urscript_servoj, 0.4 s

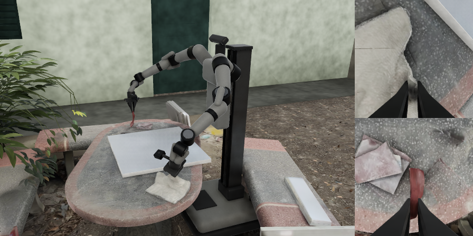R joints -47 63 -55 -62 8 -22 -67, 441 -405 115, 2 35 -94, 100 -1 2, 9. L joints -38 51 -39 -49 14 9 -82, 418 410 54, -9 -54 -84, -76 -50 40, 10. Camera 854 1707 839, -31 -89 -34, -94 33 0
servoj([-0.8254, 1.0945, -0.9594, -1.0745, 0.1477, -0.3770, -1.1617]) # right
rq_move(230) # right
servoj([-0.6683, 0.8872, -0.6824, -0.8620, 0.2470, 0.1612, -1.4336]) # left
rq_move(227) # left

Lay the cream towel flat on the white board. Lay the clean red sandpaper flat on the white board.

servoj([-0.8987, 1.1570, -0.9955, -1.1516, 0.2074, -0.3316, -1.2092]) # right
rq_move(255) # right
servoj([-0.7192, 0.9777, -0.7805, -0.9830, 0.3506, 0.2277, -1.4284]) # left
rq_move(255) # left
